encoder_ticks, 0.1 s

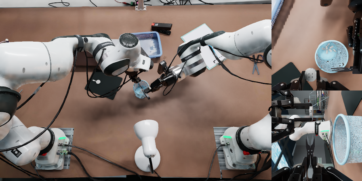R joints 5 38 32 -128 84 108 -71, 247 -14 155, -49 87 0, -1 0 -100, 17. L joints -40 12 -15 -122 4 134 -2, 323 63 164, 1 0 -100, -84 -55 -1, 27. Camera -46 29 1028, 32 2 -95, -1 -100 -2
2100,2478,2408,593,3004,3277,1244,17,1591,2182,1882,656,2097,3568,2027,27

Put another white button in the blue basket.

2100,2478,2408,593,3004,3277,1245,16,1611,2233,1897,716,2101,3555,2063,0
